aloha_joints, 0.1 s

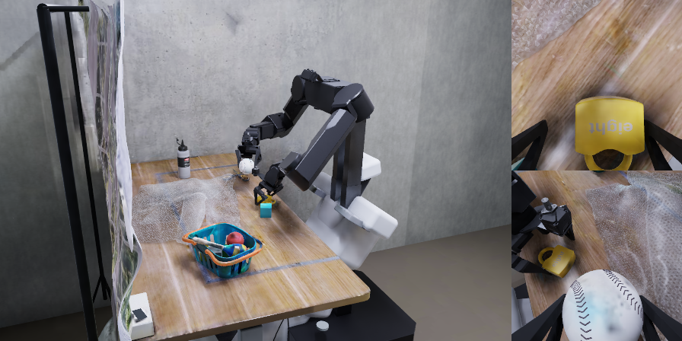R joints -2 48 22 -116 -46 26 42, 317 -159 138, 39 69 -61, 87 -50 -1, 71. L joints 54 -22 -111 113 60 48 -43, 292 -10 28, 27 -34 -90, -80 -60 -1, 98. Camera 947 1686 824, -32 -88 -34, -94 34 0
[0.945, -0.385, -1.945, 1.967, 1.048, 0.846, -0.746, 0.98, -0.027, 0.836, 0.388, -2.026, -0.809, 0.461, 0.733, 0.71]

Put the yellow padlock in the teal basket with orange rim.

[0.935, -0.366, -1.948, 1.965, 1.051, 0.851, -0.753, 1.00, -0.027, 0.836, 0.388, -2.026, -0.809, 0.461, 0.733, 0.30]
